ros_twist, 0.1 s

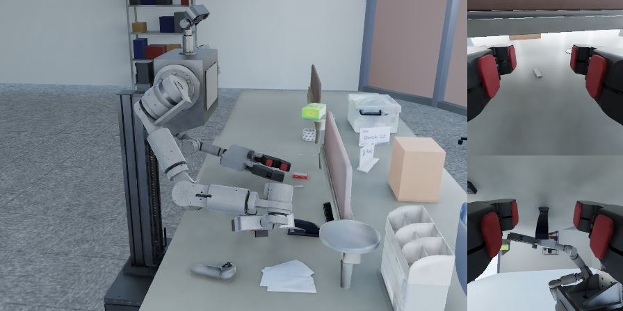R 363 -267 52, -22 84 -50, -97 -25 1, 106. L 458 204 77, 96 -21 -18, -22 -97 -6, 106. Base. Head -7 49. Camera 493 -1762 868, -13 93 -34, 99 13 0

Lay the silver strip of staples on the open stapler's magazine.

right_twist: {linear: {x: 0.000, y: 0.000, z: 0.000}, angular: {x: 0.00, y: 0.00, z: 0.00}}
right_gripper: {position: 0.106}
left_twist: {linear: {x: 0.051, y: 0.053, z: -0.022}, angular: {x: -0.06, y: -0.04, z: 0.37}}
left_gripper: {position: 0.106}
cmd_vel: {linear: {x: 0.000, y: 0.000}, angular: {z: 0.00}}
head: {pan: 0.00, tilt: 0.00}
